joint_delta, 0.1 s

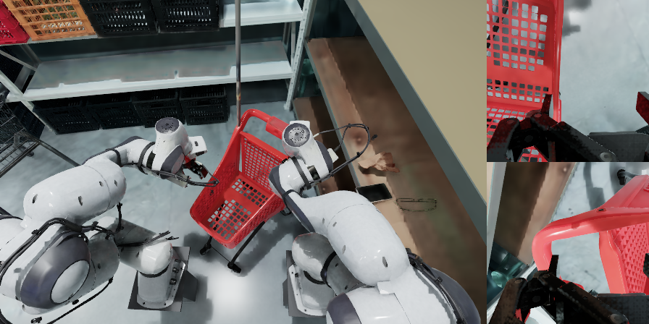R joints 4 -45 16 -167 -11 142 -16, 372 -235 781, 39 -20 -90, -54 74 -40, 88. L joints -19 -34 1 -166 1 138 2, 327 192 710, 10 -1 -100, 40 92 3, 88. Camera -185 -49 1621, 53 3 -85, 4 -100 -1

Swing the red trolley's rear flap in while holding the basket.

R494540544509470521514500 L475570495518486527505500
